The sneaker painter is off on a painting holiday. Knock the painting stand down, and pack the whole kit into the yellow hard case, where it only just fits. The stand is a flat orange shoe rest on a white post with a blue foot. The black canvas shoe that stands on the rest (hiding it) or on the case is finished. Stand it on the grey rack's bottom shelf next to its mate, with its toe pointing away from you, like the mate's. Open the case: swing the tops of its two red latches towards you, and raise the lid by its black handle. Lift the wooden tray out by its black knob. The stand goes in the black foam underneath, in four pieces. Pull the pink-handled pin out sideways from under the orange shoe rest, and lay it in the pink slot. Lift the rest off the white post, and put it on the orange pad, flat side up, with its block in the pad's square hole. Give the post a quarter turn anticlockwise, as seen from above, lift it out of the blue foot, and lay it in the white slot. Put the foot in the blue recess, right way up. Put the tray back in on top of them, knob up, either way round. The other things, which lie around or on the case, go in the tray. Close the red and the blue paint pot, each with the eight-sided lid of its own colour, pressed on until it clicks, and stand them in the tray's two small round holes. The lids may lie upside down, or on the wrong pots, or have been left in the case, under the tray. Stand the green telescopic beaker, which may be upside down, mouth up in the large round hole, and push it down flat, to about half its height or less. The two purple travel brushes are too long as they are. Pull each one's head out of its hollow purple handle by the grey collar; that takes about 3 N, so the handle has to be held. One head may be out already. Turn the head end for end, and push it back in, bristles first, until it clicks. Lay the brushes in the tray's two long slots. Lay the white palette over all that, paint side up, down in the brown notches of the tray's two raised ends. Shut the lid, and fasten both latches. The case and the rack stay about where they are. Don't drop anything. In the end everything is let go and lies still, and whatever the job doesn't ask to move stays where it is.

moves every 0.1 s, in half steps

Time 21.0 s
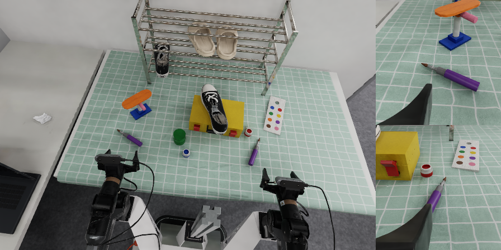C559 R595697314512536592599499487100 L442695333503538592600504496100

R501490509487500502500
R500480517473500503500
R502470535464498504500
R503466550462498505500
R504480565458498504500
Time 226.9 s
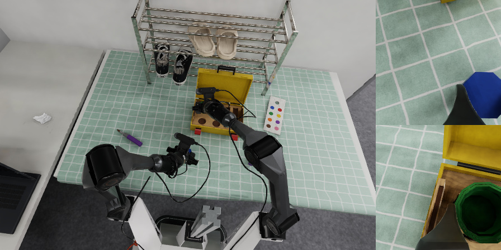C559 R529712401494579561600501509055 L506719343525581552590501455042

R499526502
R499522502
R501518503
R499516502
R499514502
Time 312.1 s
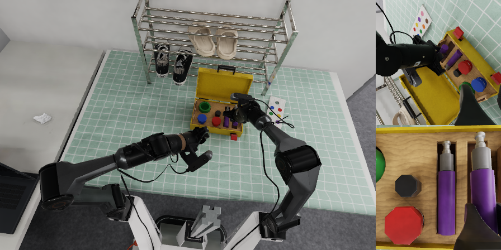C559 R563707381503591541599504485020 L520664333559566546435573479031

R508516503496504494490
R508512501496504494490
R506506500497504497490
R504502499
R504498499
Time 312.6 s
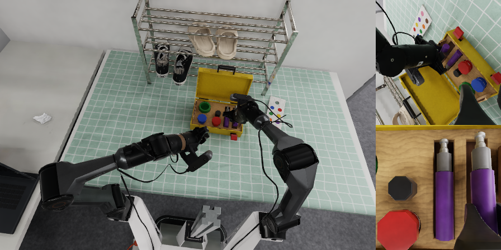C559 R564709381505592539599502484020 L520664333559566546435573479031

R504498499
R504500499
hold
hold
hold
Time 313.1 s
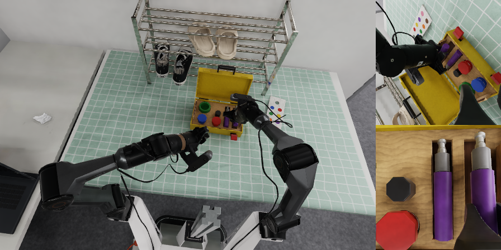C559 R564709381506592539598501483020 L520664333559566546435573479031

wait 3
R501506498
R501514498498500499490
R503522499496500499490
R503526499494500498490
R503526499494500498490
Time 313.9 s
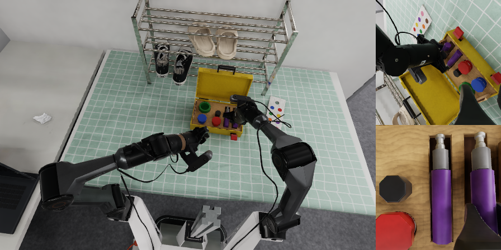C559 R565712381507593536598500482020 L520664333559566546435573479031

R501524498
R501514498497500501490
R500508500
R498504499
R501504504
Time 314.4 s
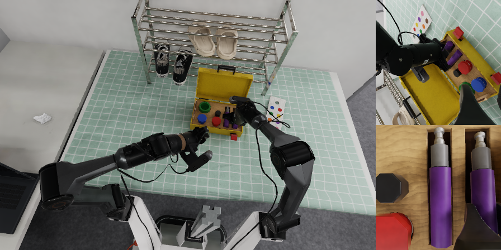C559 R565714381507593535598499482020 L520664333559566546435573479031

R501506509502500501490
R502506511504500501490
R503504514506500502490
R504502512
R505502510
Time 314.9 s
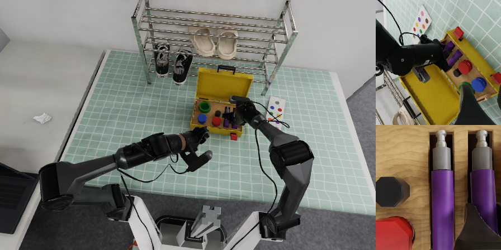C559 R565715382507593536598499483020 L520664333559566546435573479031

R502502505506500500490
R501504503511500500490
R499506502513500498490
R499506502515498499490
R499506502511498500490
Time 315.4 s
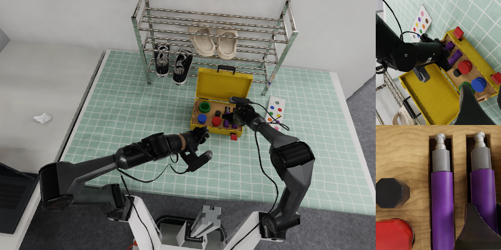C559 R565715382509591541598499482020 L520664333559566546435573479031

R501506503506498500490
R502506501
R500506500
R500506500
R500506500
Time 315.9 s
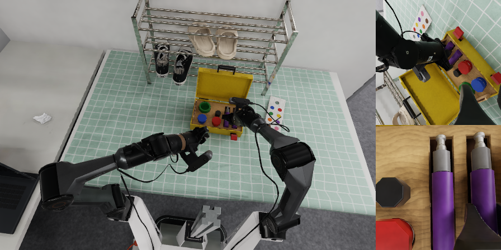C559 R565715382508590543598499482020 L520664333559566546435573479031

R502506501
R502506501
R502504501
R502506501
R502506501
R502504501
R502504501
R502504501500500500514
R502504501500500500507
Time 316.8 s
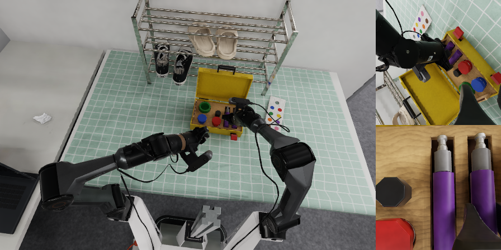C559 R564715383507589544599500483025 L520664333559566546435573479031

R502504501500500500505
R508506494
R506506494
R506504494
R506504494
R505482493498502499500
R504462495502502501500
R522436497504504501500
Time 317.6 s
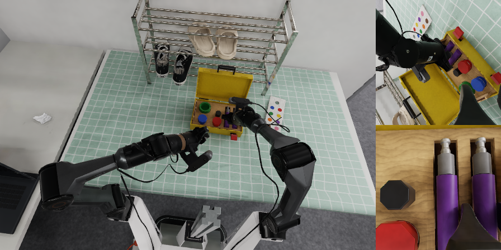C559 R564714383507589545599501483027 L520664333559566546435573479031

R542414500506506500500
R563418514508508501500
R577434523509508499500
R588450527507508498500
R585460529509508499540
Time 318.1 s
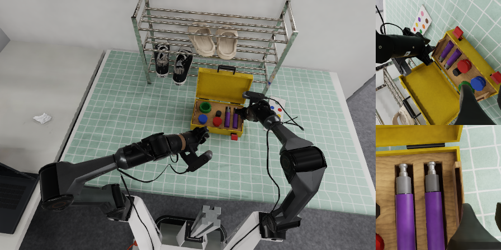C559 R580706384512589544597498477034 L520664333559566546435573479032

R571460534512506502540
R564464536514504503540
R565474538516504502539
R566486541516504502526
R564492542515504501509
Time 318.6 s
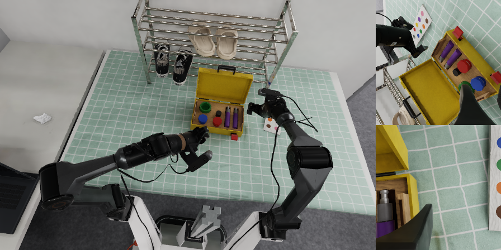C559 R597706388516588545596498472099 L520664333559566546435573479032

R561500543515504501500
R560506545516504502500
R558510544517504500500
R555510543517504500500
R548508543517504500500
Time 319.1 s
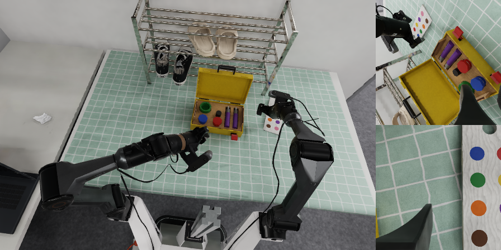C559 R611714392518587546594498467099 L520664333559566546435573479032

R540502542515502499500
R533494539515502499500
R521488535515500501500
R516484533515500501500
R512482532515500501500
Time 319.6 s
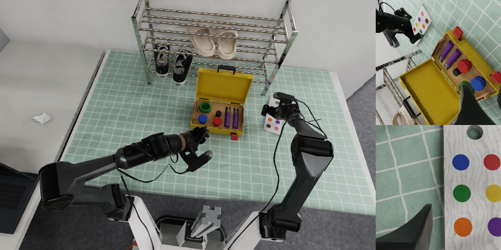C559 R618719394520586547594498465099 L520664333559566546435573479032

R510480531515500501500
R508480531515500499500
R508478531513500498500
R508478531513500500500
R509478529513500500500
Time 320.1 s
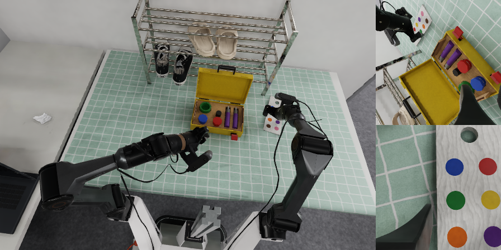C559 R621721395520586547593498464099 L520664333559566546435573479032

R505476527513500500500
R499472525513498500500
R495470526513498500500
R495468526513498500500
R495468526515500501500
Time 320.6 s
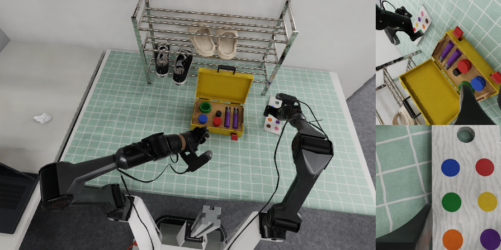C559 R622722395520586548593498464099 L520664333559566546435573479032

R495468526513500500500
R494472521511500500500
R495480513509500499500
R495488509
R494492504
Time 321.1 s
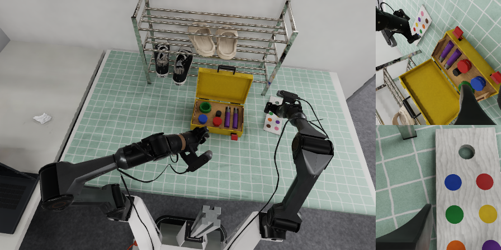C559 R623719398520583552593500464099 L520664333559566546435573479032

R496496499
hold
hold
R499504497
R499504497
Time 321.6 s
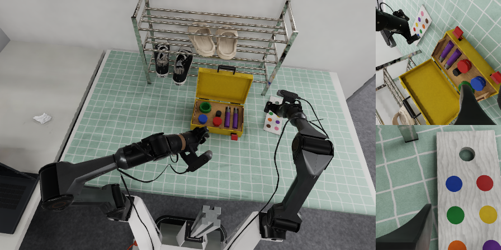C559 R622718399521582553593500464099 L519664333559566546435573479032

R501504498
R501504498
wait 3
R499514504
R498524506
R499530508
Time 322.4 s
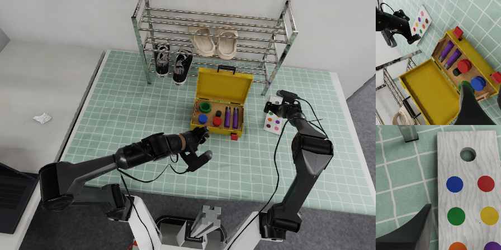C559 R622719399521582553593500464099 L519664333559566546435573479032

R498534506
R499528504
R501524504
R501524504
R501524504
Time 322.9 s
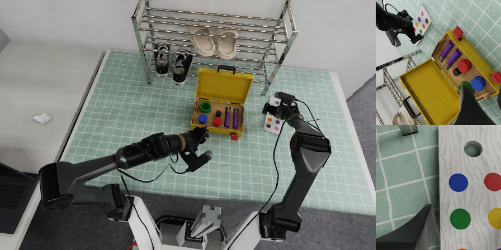C559 R622723400521582553593500464099 L519664333559566546435573479032

R500524506
R501520504
R501514504
R501508504
R501504503
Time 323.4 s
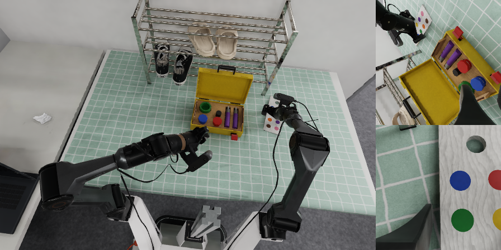C559 R622725400521582553593500464099 L519664333559566546435573479032

R501504503
R501504503497500501460
R501504504497500501460
R499502502499500502460
R498502499497500501460
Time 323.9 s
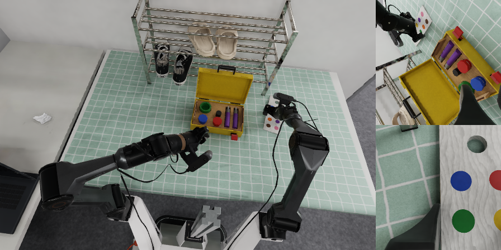C559 R622726401520582553593500464083 L519664333559566546435573479032

R499502497498500499460
R499502497498500499460
hold
hold
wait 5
R502486501502500501490
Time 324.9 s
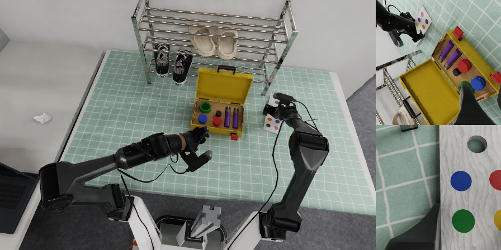C559 R622726401520583553593500464083 L519664333559566546435573479032

R503470503506500500490
R495452483506496500490
R491434465505490498490
R480416438505482498490
R474410418503476499490
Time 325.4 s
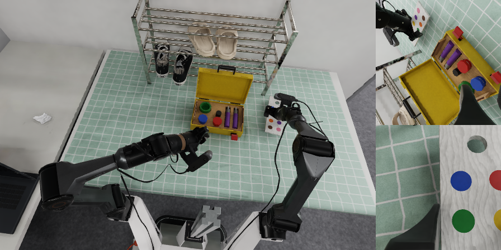C559 R619719395518583553595499469083 L519664333559566546435573479032

R465418419503470499490
R459430430503466497490
R464446451505470498490
R457454461507466498490
R448458467507462498490
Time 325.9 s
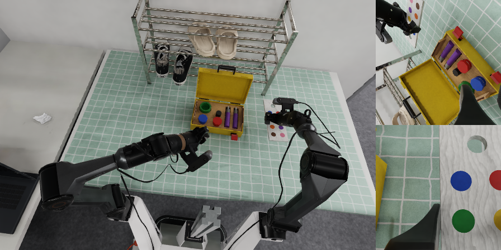C559 R609707381504584555600499494083 L519664333559566546435573479032

R441458468508456496490
R438460471508454496490
R435462473508454496490
R433464474508454496490
R432466478508454496490
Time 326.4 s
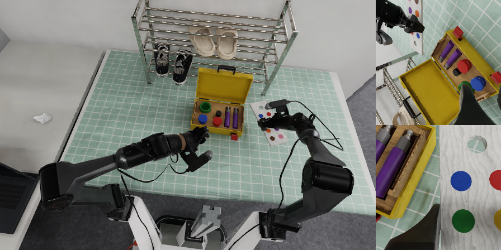C559 R597701374487583554596498527083 L519664333559566546435573479032

R432468482508454496490
R432470488507454498490
R432474493507452498490
R431474503509452499490
R432472512511454498490
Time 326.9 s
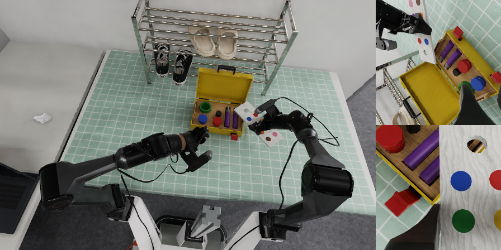C559 R583698371470583548582496557083 L519664333559566546435573479032

R431478520509454499490
R432484524507454498490
R430488528506454500490
R430490530506454500490
R426492533506454500490
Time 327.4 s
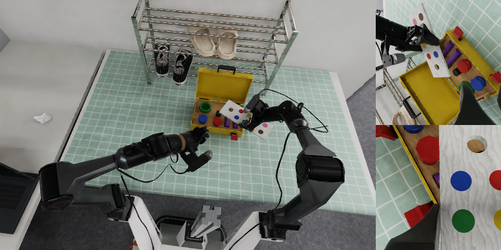C559 R569697376457582538559494581083 L519664333559566546435573479032

R425494537507454498490
R422498544507456498490
R423502549506460500490
R438502542506468500490
R445504540506474500490
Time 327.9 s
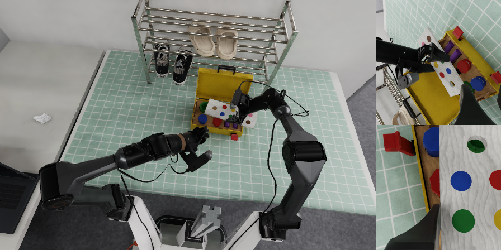C559 R554699384448582525534492594083 L519664333559566546435573479032

R450502537506478500490
R457502538504480499490
R463500531504484499490
R469498527504486499490
R478502520504492501490
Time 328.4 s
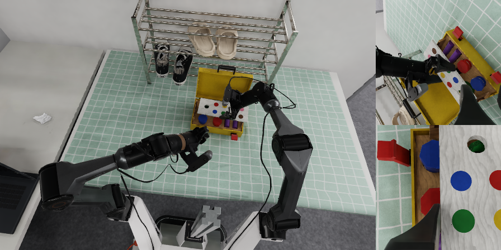C559 R546702390447582519522491597083 L519664333559566546435573479032

R484504515502494501490
R487506512
R490504511501496503490
R490504511
R490502511501498503490
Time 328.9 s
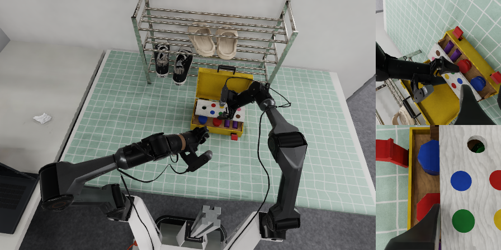C559 R544705391446583516519493598083 L519664333559566546435573479032

R490498511
R492492510
R494490506
R496488505
R496488505
R496488505
R496488505
R498490506
R498490506
R498490506
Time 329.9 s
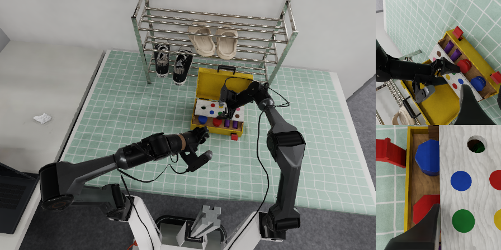C559 R544706392446583516518493598083 L519664333559566546435573479032

R497492503
R497494501
R499496502
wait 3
R504500499
R509500499
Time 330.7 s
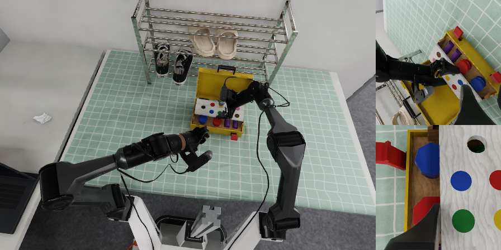C559 R543705392445582516518493598083 L519664333559566546435573479032

R507502498
R507504498
R507514498
R508524496494500498490
R508524496494500498490
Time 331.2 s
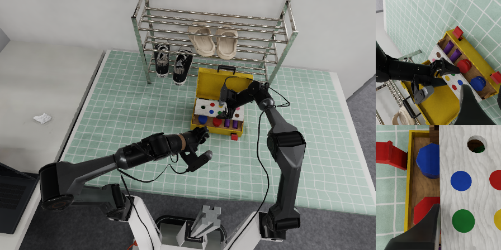C559 R543705392445582516517492598083 L519664333559566546435573479032

R507520498
R507520498
R503520499
R498522499
R496522499494502498490
R494522498494502498490
R498520499
R500518500
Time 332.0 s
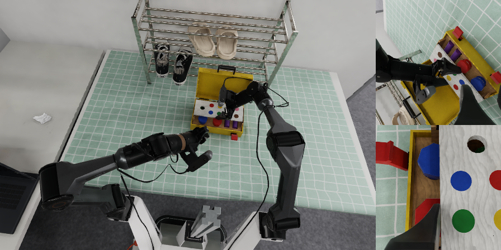C559 R542706392445582515517493598083 L519664333559566546435573479032

R504518501
R504518501
R504514499
R506512496
R507510492
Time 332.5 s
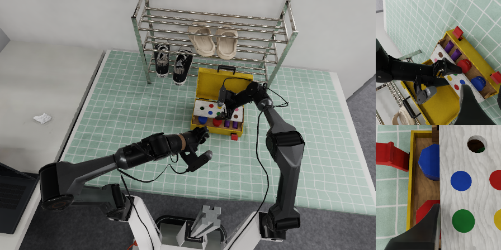C559 R542706392445582515517494598083 L519664333559566546435573479032

R507510487
R506510489
R505508491
R506508494
R506508494
R505508493
R505508493
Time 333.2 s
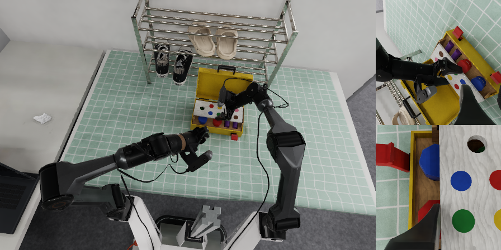C559 R542706391445582516519494598083 L519664333559566546435573479032

R505508493
R505508493
R504506495
R504506495
R503506497
R503504497
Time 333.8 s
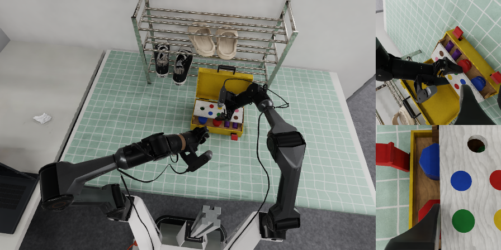C559 R542707391445582516519494598083 L519664333559566546435573479032

R503504499
R503504499
hold
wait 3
R505502498
R508502496
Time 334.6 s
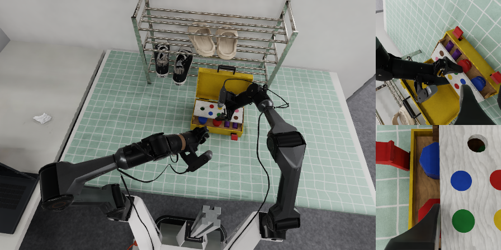C559 R542707391445582516519493598083 L519664333559566546435573479032

R510502497
R510500497
R510500497
R510500497
R507502498
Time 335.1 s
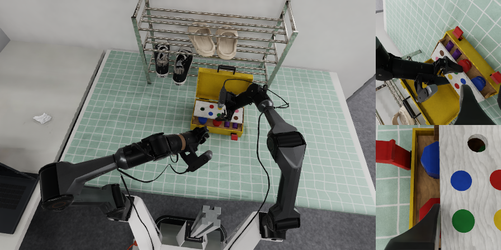C559 R542707391445582516518493598083 L519664333559566546435573479032

R505506498497500501490
R505506498
R505504498
R505504498
R505504498
R505504498
R505504498
R505504498
R505504498
R505504498
R504504499
R504502499
R504502499
R504502499
R504502499
R504502499
R504502499
R504502499
R504502499
R504502499
R504502499
R503496503
R502488505503502499490
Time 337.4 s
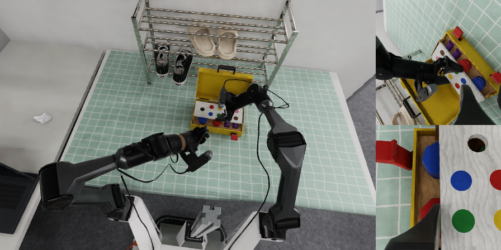C559 R542707390444582515517494598083 L519664333559566546435573479032

R506486506
R510486512
R510486512
R509486512
R510486512504504499490
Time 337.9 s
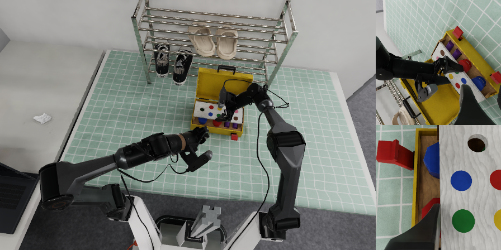C559 R542707390444582513516495599083 L519664333559566546435573479032

R510486512504504499490
R510486512505504498490
R510486512505504498490
R510486512504504499490
R510486512504504499490
R509486512504504499490
R506488508
R503488510
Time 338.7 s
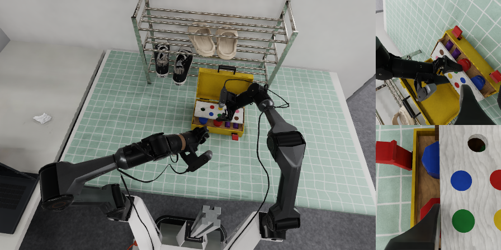C559 R543707390444582513517496598083 L519664333559566546435573479032

R503488510
R504488508
R502490507
R500492506
R497492503
R495494502
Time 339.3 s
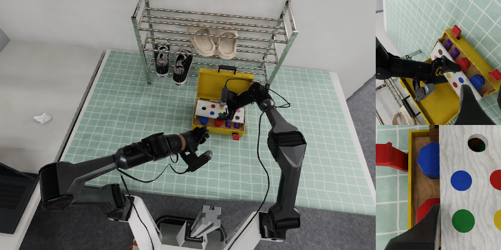C559 R544707391445582514519495598083 L519664333559566546435573479032

R494494500
R494494500
R494496498
R494496498
R494496498
R494498498
R494500498
R494502498
R496502499
R496502499
R496502499
R496502499
R496502499
R496502499
R496502499
R496502499500496500490
R494502500498494499490
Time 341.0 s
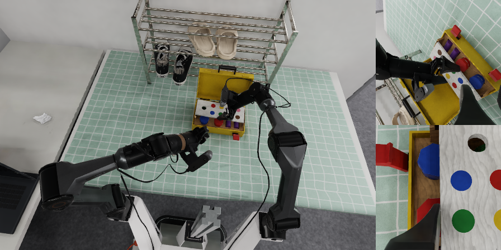C559 R544706391445582515518494598083 L519664333559566546435573479032

R496504501
R497506501
R495508496
R494510494493500502490
R493510495493500502490
R493510495493500502490
R493510495493500502490
R493508495493500502490
R493510495492500504490
